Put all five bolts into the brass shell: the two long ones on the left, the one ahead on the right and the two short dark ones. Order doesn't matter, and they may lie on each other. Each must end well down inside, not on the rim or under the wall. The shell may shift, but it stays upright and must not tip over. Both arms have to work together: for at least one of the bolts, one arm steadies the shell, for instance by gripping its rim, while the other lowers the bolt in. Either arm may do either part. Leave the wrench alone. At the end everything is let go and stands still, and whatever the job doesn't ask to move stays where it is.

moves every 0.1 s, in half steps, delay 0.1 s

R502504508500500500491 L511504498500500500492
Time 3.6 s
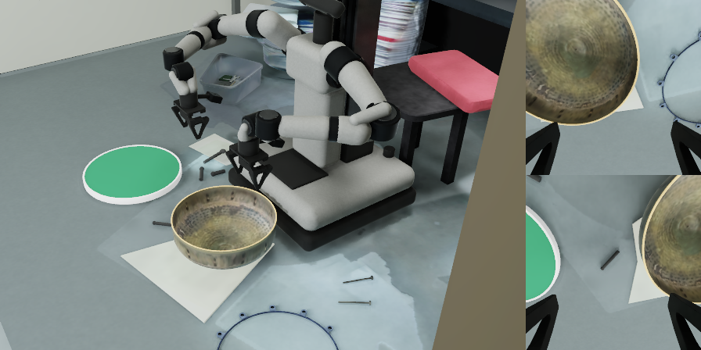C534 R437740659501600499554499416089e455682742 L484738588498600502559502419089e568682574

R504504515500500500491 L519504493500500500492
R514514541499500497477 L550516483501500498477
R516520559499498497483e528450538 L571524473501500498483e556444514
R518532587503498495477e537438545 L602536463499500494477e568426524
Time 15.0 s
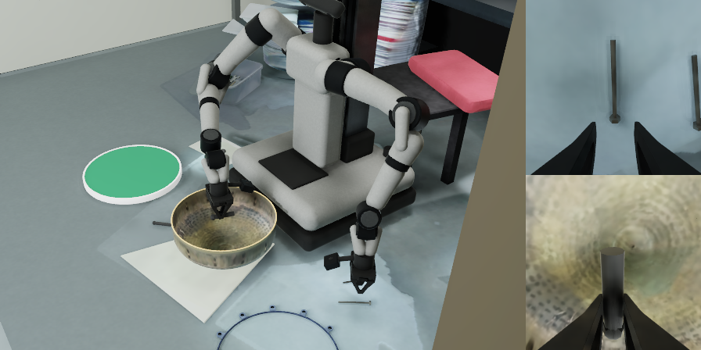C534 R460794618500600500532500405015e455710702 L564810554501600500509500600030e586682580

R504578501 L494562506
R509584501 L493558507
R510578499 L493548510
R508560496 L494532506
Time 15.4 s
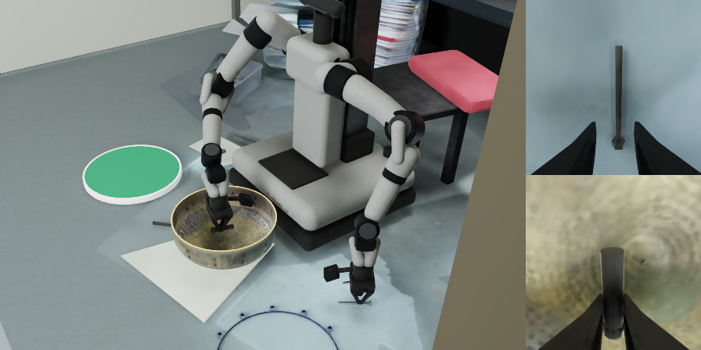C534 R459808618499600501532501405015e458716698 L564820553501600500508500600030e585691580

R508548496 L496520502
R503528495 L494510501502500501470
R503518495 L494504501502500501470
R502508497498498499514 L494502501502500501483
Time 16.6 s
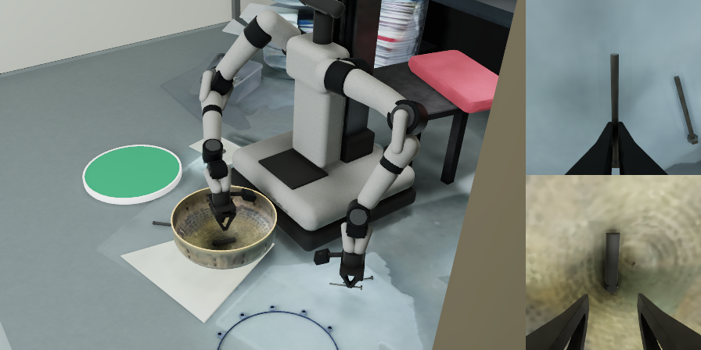C534 R462800619502600498534498406040e456712703 L554808559500600501526499597004e586682580

R477392588505496503500 L409414538497574501497
R476416614505496503500e489422606 L414430541498576499497
R475428626505498503500e502420612 L415438539498578499497
R478452640506498502500 L417446538498578499497
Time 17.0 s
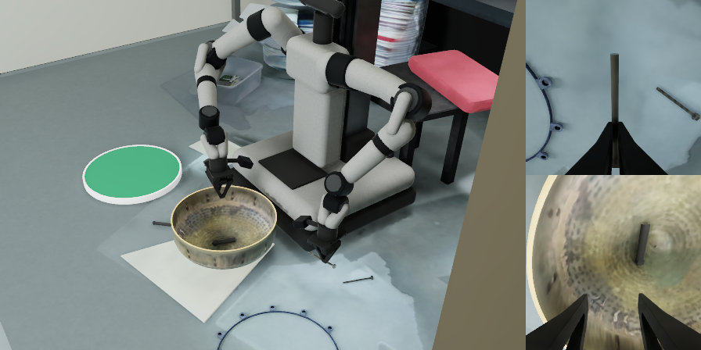C534 R459779635500600498537498407040e452697720 L536793567500600500572500570004e587672582

R475462640504496501500 L415450544500578500497
R480476641503496499500 L413456543500578500497
R479486642502496501500 L407460548501580503497
R479496642502496501500 L404464546501580503497
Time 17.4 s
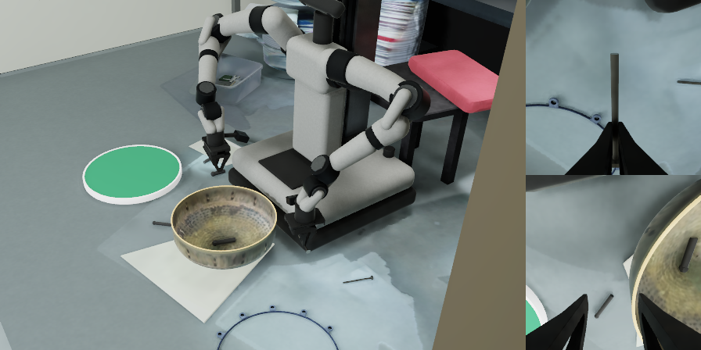C534 R456773661501600499540499409040e457681740 L521784576502600500598498521004e585672581

R480502644502496501500 L404468549502580501497
R483510640502496501500 L400472548502580501497
R485518640503496499500 L401476547499580502497
R487536634503496499500 L395484552499580502497
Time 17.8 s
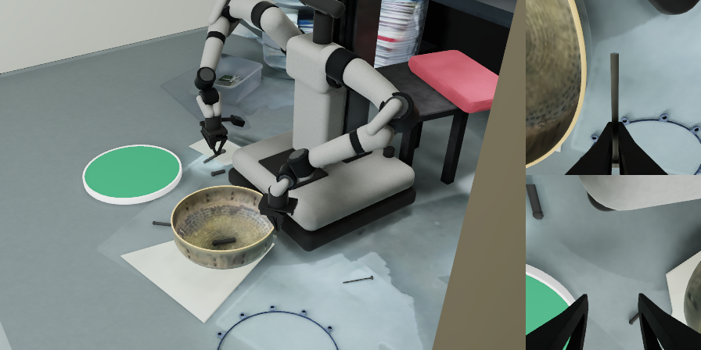C534 R452774688500600499544499410040e467668752 L502778585501600501594499465004e577680578

R487552634 L389488558501580503497
R493574618503498499500 L379500561501578503497
R494588602 L374510565501576503497
R500594568501498498500 L389534560501562503497
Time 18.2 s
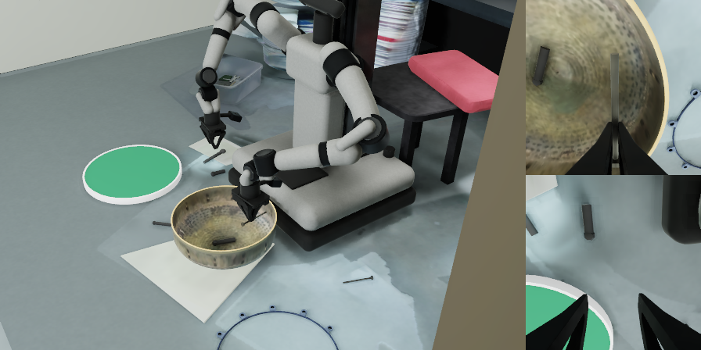C534 R448785712499600500547501412040e472666756 L482778595502600500561499421004e560694576

R506594541 L407548556501550503497
R508580513 L442556536502532501497
R507568504 L469558525503518499497
R500544500 L487542515503508499497
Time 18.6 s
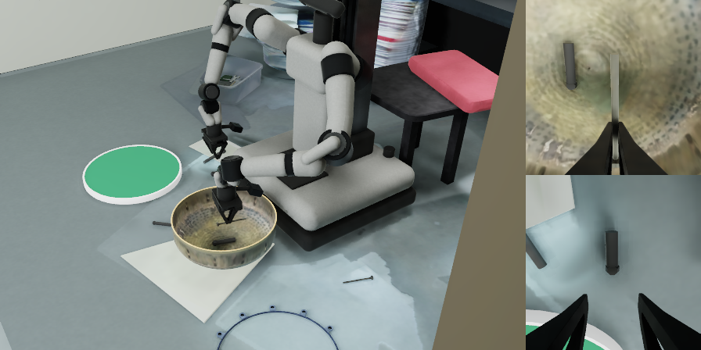C534 R449803721500600501547501412040e468676754 L467787602500600499535499406004e541707582

R498528496 L497528508
R499512497 L497510505
R499504497 L495500504
R497498498
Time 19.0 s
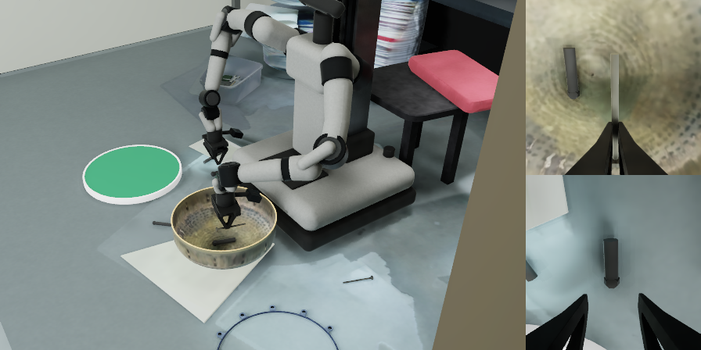C534 R449808721501600501547500412040e466681753 L466792603501600500533499406004e539711584

R497498498
R497498498
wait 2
R497512501 L499514502
R501526503500498500500 L500528500
R505548503 L502560501
R511560502 L505584503
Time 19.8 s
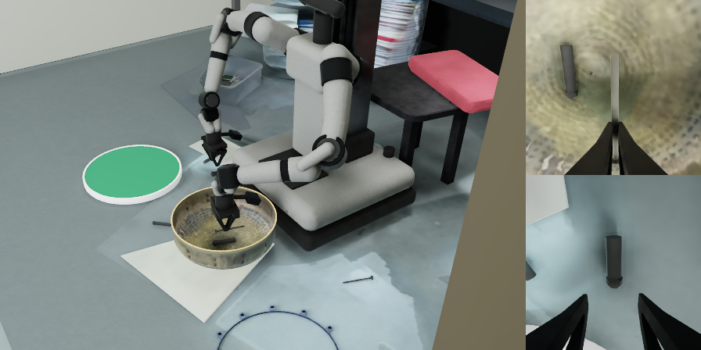C534 R448811722500600501548501412040e466683753 L465796603500600499532499405004e538713586

R510556499 L504590508
R509546497 L504584512
R504530498 L499564509
R503520499 L498552506
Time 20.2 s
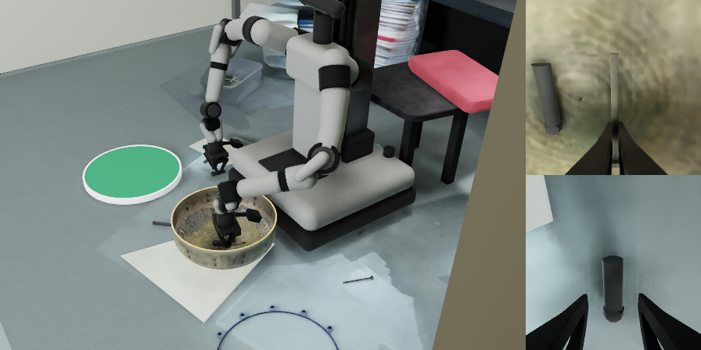C534 R449820722500600501548501412040e464691751 L466812603501600499532499405004e535721591

R503510499500500500460 L497534505
R502504501500500500460 L497522505
R502502501500500500473 L496510502501500503514
R502502501501500498489 L497504501501500503514
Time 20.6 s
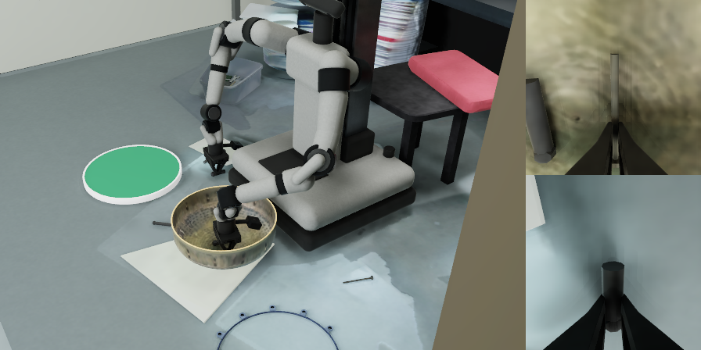C534 R449822721500600501548500412013e464692750 L466819603501600500532500405005e533724594

R502488501501500498487 L501490498500498500512
R502472501500500500486 L502480497
R501434498500500500486 L504448493499500502514
R498404503 L510424485497500501514
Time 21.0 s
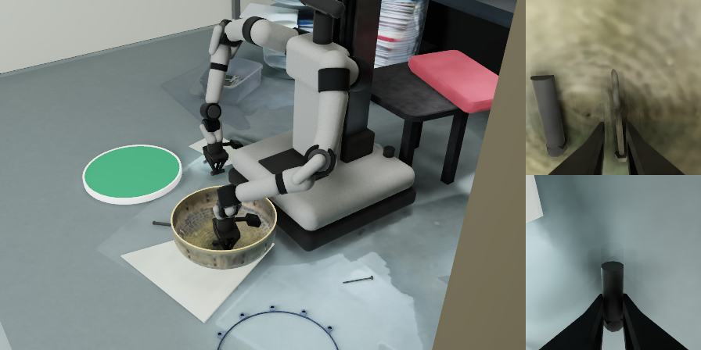C534 R449818720500600499549499413015e465689751 L465816605500600502532502405020e535723593

R493374500 L526398476496500499509
R491358496503504502490 L542386473
R497352483502506501490 L567390465496502499500
R497354479503506502490 L581398455494502498500
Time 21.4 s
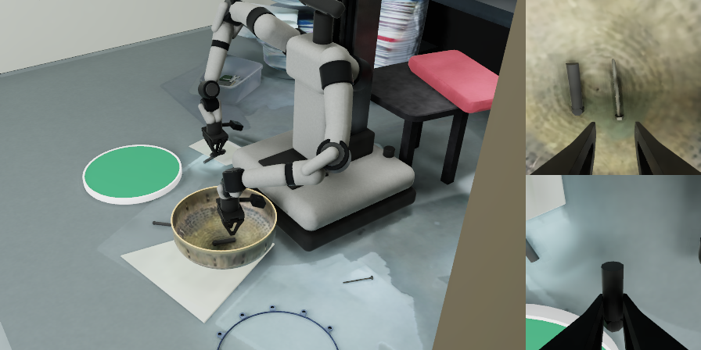C534 R450794718501600499548499412015e470671755 L470795605500600503530503405031e544713584

R501364455503506502490 L602418453494500498500
R504372437501506503490 L613430453494500498500e608420469
R508410409501506503490 L628452454e613424482
R508442387 L636470456498500496500
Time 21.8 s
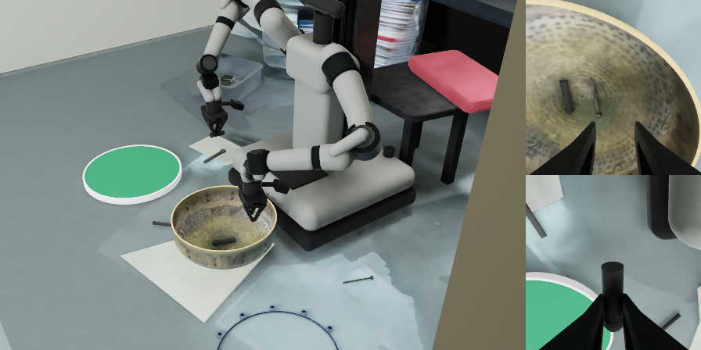C534 R451769707501600500543500410015e477658757 L488778599498600501528501404031e561696577

R521488369501504498490 L642490458498502496500
R526512354499504497490 L642500458498502496500
R526522351 L640512457498502496500
R530526351499502497490 L641518460
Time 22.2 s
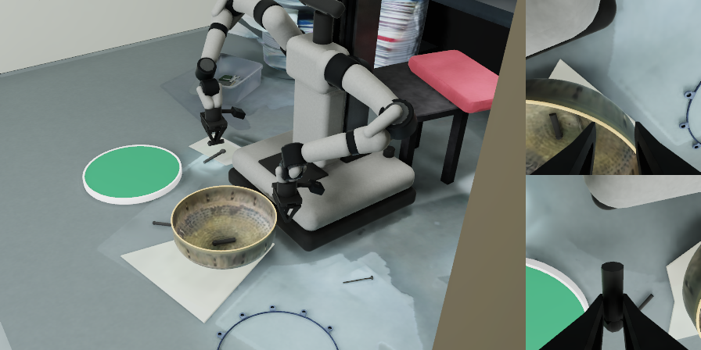C534 R453766682499600500540501408015e468666751 L514776592499600501524501403031e580680578

R525528355499504497490 L638530463498500496500
R528528355499504497490 L639536466498502496500
R530532356499504497490 L634546470
R531534354 L628552471499502497500
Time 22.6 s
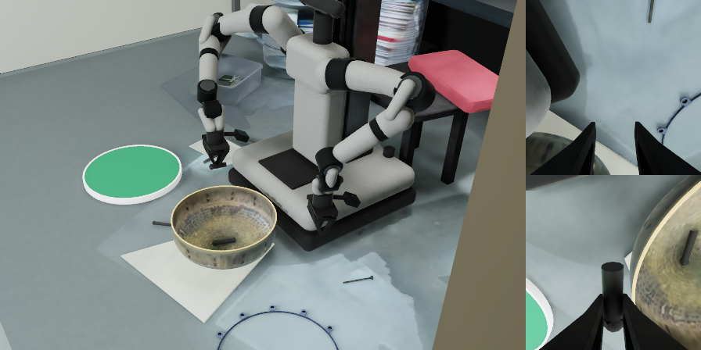C534 R456772653499600500536500407015e455684735 L539782585499600500522500402031e588666583

R533538358501502496490 L619564470
R533540358 L614572471499502497500
R529546375501502498490 L587574482
R524550389 L570574489
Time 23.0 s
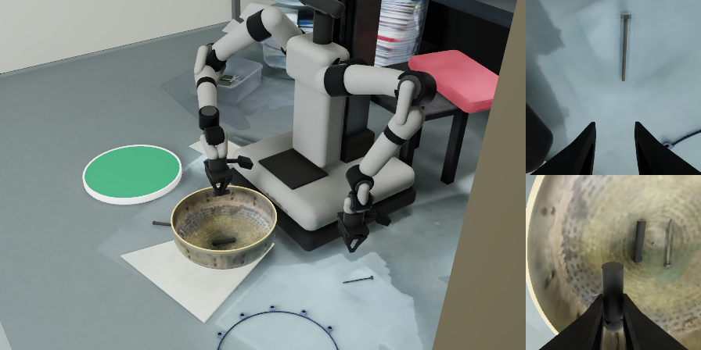C534 R460780626500600500533500406015e452701713 L561794578500600499521499402031e589665584

R522550421 L536568500
R515550445 L520560506502502501500
R515538471 L504542505
R506530487 L497526501
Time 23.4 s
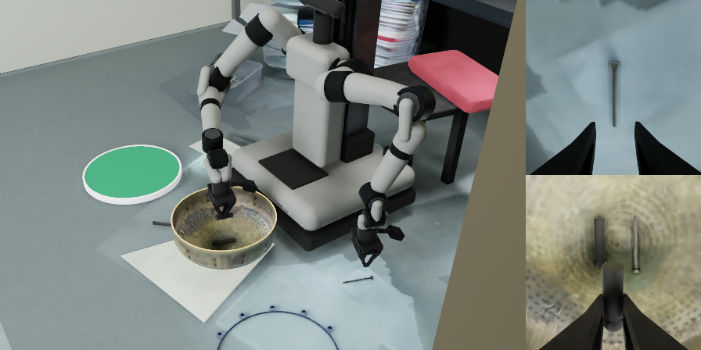C534 R462790612500600501532501405015e455711698 L570806578501600500520500402031e589674582

R506512494 L497512498
R504504498 L498504496
hold
L497502498
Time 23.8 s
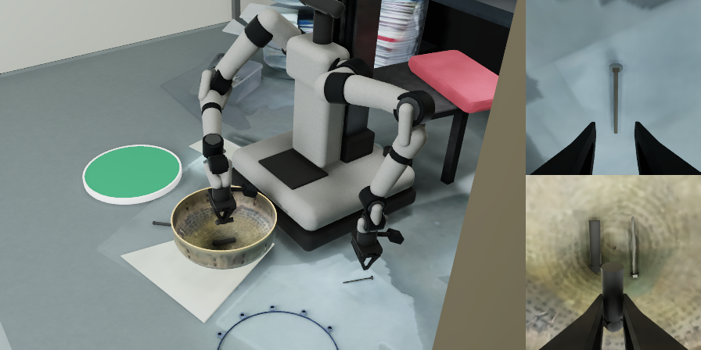C534 R463793611500600501532501405015e456712696 L570809578501600500520500402031e589677582

hold
hold
hold
hold
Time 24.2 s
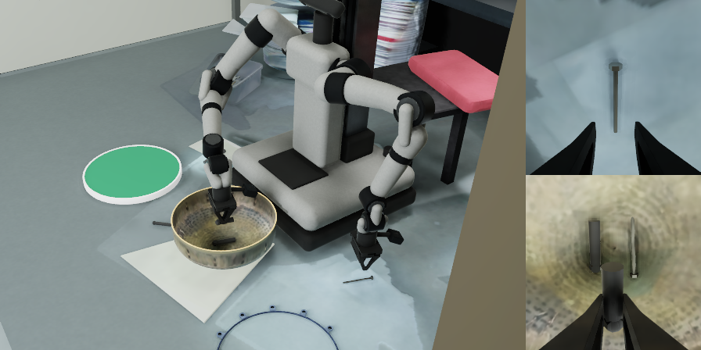C534 R463793611500600501533501406015e456713696 L569809578501600500520500402031e589677581

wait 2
R500512500 L497508498
R500526500 L494516498
R501558503 L491534499
R502582504 L492550502
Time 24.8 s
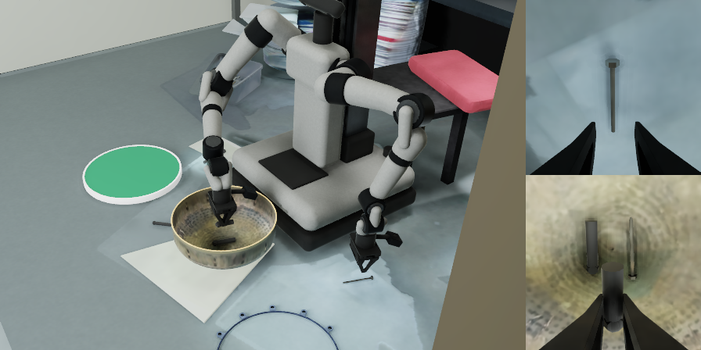C534 R462796610500600500533500406015e457714695 L568811577499600499520499402031e589680581

R504588505 L497552505
R506582502 L498546511
R507564497 L501536506
R505550496 L502530504
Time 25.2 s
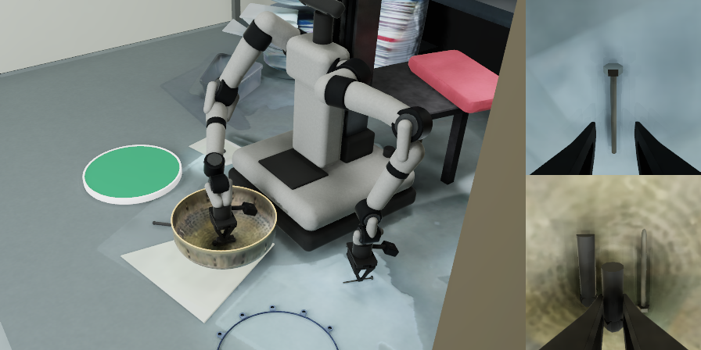C534 R462812611500600501533501406015e462720691 L566820577499600499520499402031e589689581

R504532498 L504520505
R501520498 L506514506
R500510500500502500514 L503506502502500497469
R500506500500502500514 L504502501501500498469
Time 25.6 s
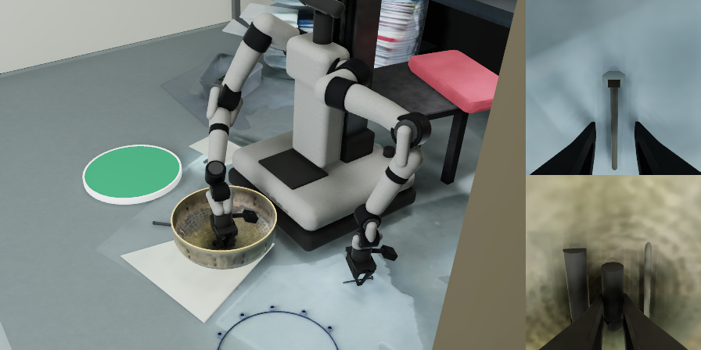C534 R463818611500600501533501406015e464722688 L566824577499600500520500402024e589693582

R499494502500502500512 L503502502501500498482
R499484502 L503502507
R495460504500500500510 L501486506
R489442509502502501510 L500472507
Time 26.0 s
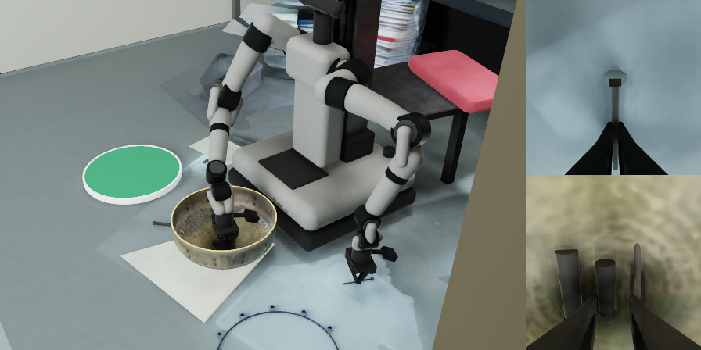C534 R464816609501600499533498406028e463722689 L566824576500600499520499402004e589692582

R474418517501506503506 L496434507
R470406523501510503500 L488402492
R455402535499514502500 L463378490
R444404544497516501500 L447370496495496497497
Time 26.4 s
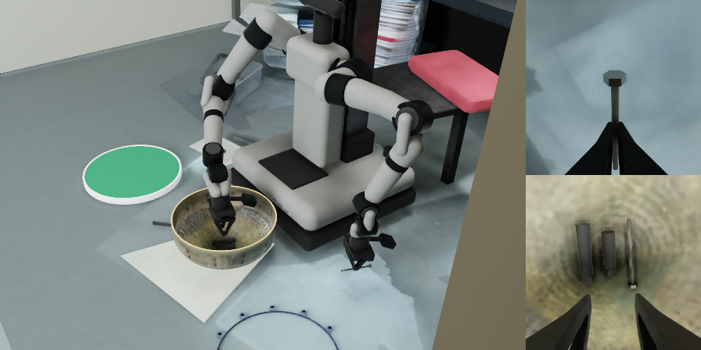C534 R461799610501600496530496405035e458715697 L563811580500600502520502402004e589682581

R429414556497518501500 L418378510497494501497
R418420558496520502500 L407390512496494499497
R410438565496522502500 L390410520
R408450568494522501500 L376422523497496501497
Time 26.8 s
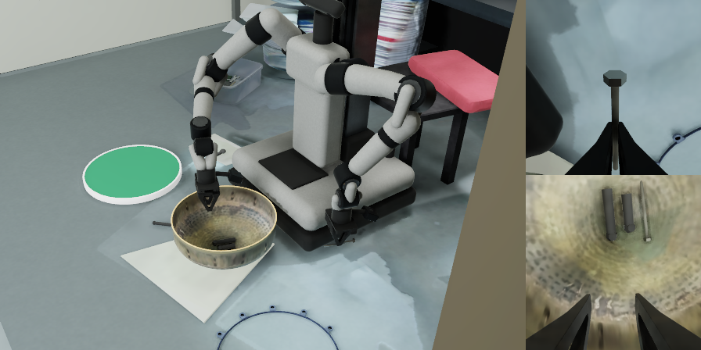C534 R449782619501600491519491402035e452705710 L548789583501600501524500403004e588668582

R401470571493522500500e496468570 L362440533
R400482573491520499500e501476563 L358452542503496502497
R408512573492520497500 L354466541
R414534574495520497500 L353474539501496503497
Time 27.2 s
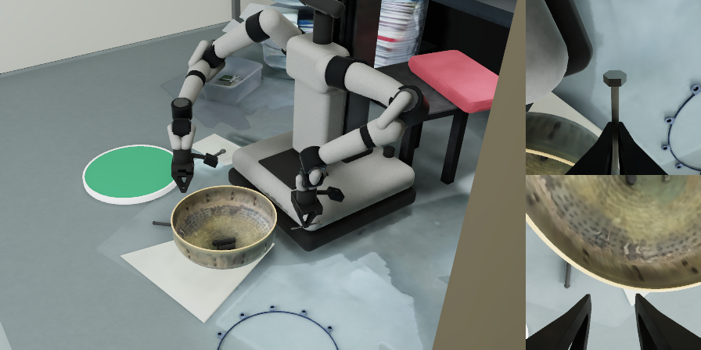C534 R429774630498599483506484402035e451699722 L522778589501600500527500404004e583676579

R419562571495520497500 L349484541
R427574562492518497500 L349492545502498504497
R444586547494516498500 L350506544
R461596536497514498500 L355518547502500501497
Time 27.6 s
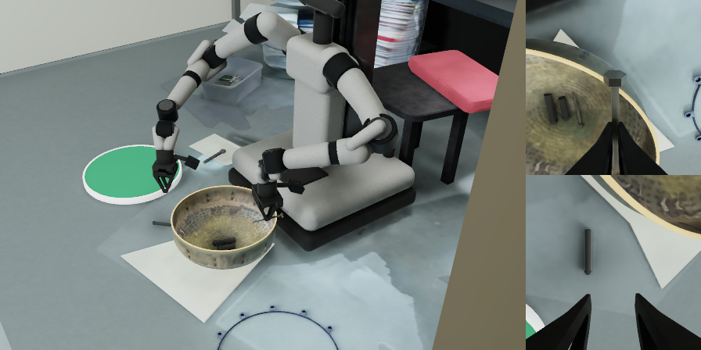C534 R413786643497598479493478403035e452702725 L493777595501600499532499405004e566694576

R484588516497508498500 L372532544
R493578507497506498500 L390540542503500502497
R498560503 L425548529
R499548502 L452552518
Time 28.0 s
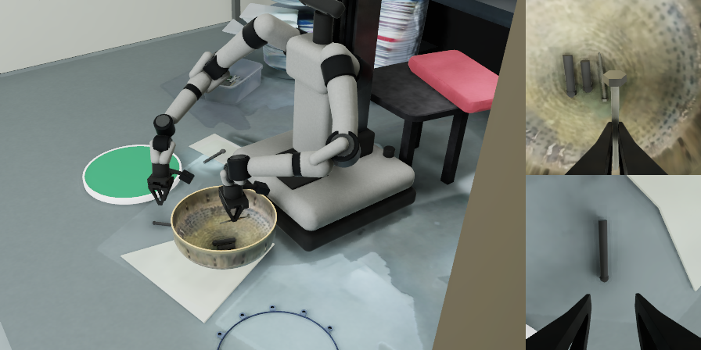C534 R408802647496597477487477404035e454710722 L470785601500600500533500406004e546707581

R503532499 L480542515
R501522498 L496532509
R500510500 L499512504
R499504502
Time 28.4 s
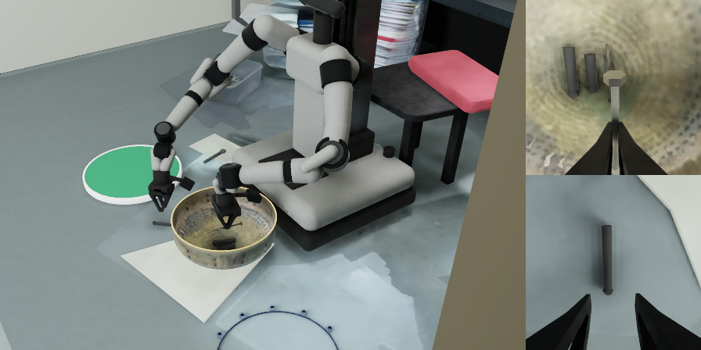C534 R409808646497597476487476404035e455713719 L466793603500600500533500406004e540714585

hold
R498502503
R498502503
hold
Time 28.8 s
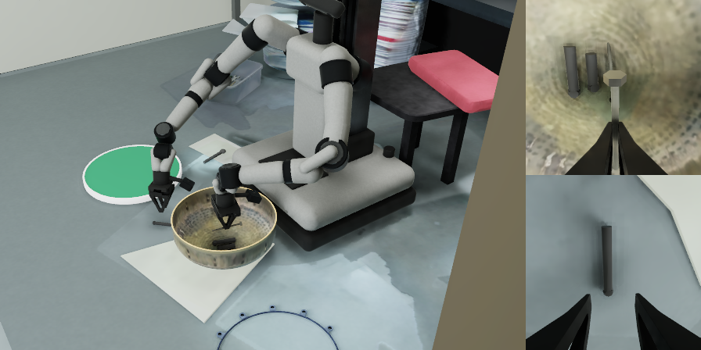C534 R409808647497597477486476404035e455714718 L466793603500600500533500406004e540714585

hold
hold
R500514500 L500512500
R500526500 L500524500
R503546495 L501554503
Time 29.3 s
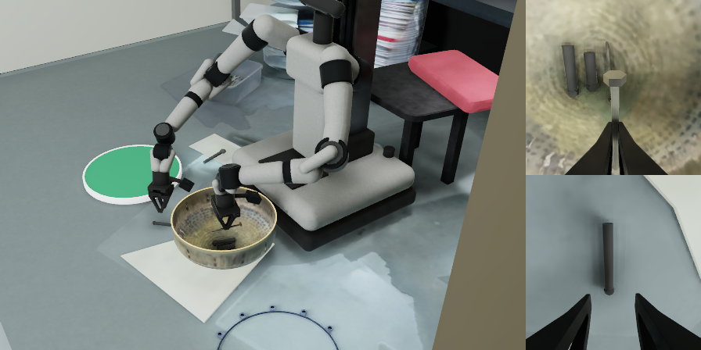C534 R408809647496597477486476404035e455715717 L465794603500600500533500405004e540715586

R507558490 L502578508
R508554484 L505584511
R510542482 L504578515
R506524484 L498560513
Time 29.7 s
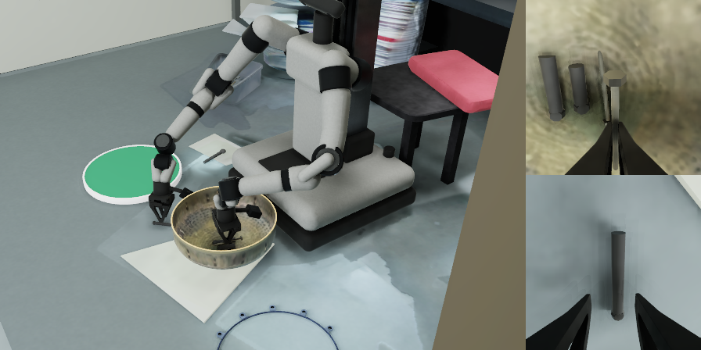C534 R408819646496597477486477404035e457719710 L466808602500600499533499405004e538722590

R502514489 L498548511
R502508494498500499464 L496530509
R502506497498500499464 L497520505
R501504498500500500478 L495508504500500500514
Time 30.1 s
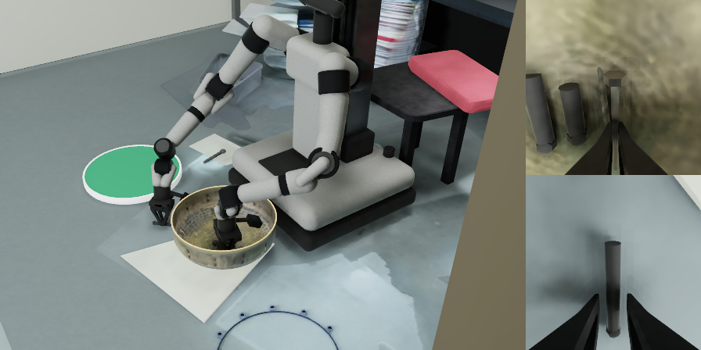C534 R408822645497597476486476404016e457721705 L466817603500600500532500405004e536726594

R502504501500500500490 L495504504500500500514
R502486501500500500490 L498490503499500502512
R503470502501500498490 L497478501
R499436504 L501450498500500500523
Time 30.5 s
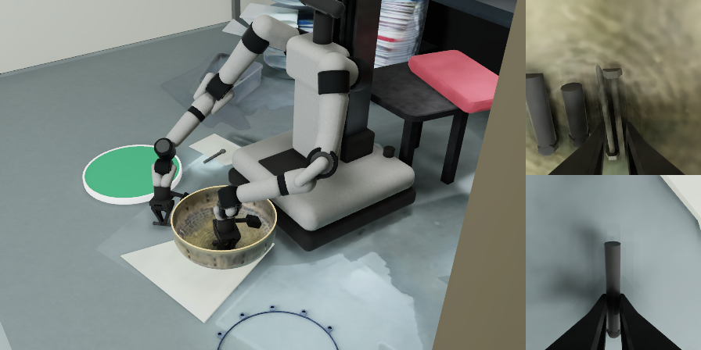C534 R409821643497597475487475404010e457720707 L465816604500600500532500405017e536726594

R491412510503500502491 L505430489498500499523
R486378510505496503491 L506398477497500501530
R488360511508492503490 L509384472496500499518
R488348507508490503491 L517380453496500499510
